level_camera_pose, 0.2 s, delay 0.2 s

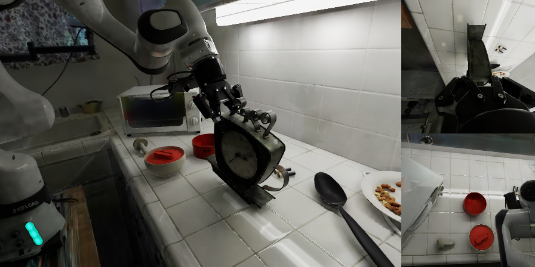R 61 193 532, 33 85 -41, 80 -2 60, 51. Camera 381, -3 37 93, 100 8 0
R515548383533585459580498560051

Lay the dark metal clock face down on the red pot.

R518532380524593472578498562010
